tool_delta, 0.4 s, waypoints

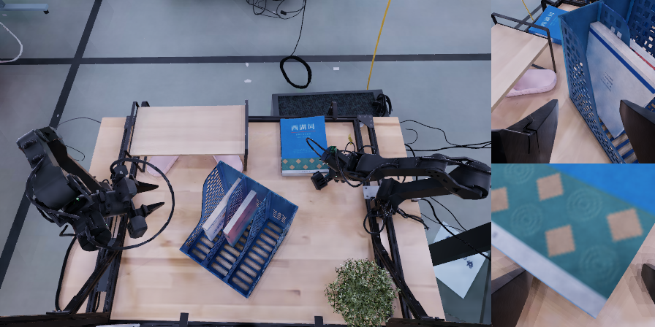R 258 1023 441, -25 88 40, 85 0 53, 79. L -248 718 248, 72 59 37, 44 2 -90, 43. Camera 1041, -3 91 42, 100 3 0

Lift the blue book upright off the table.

R500500501501500500499 L500500500500500500501
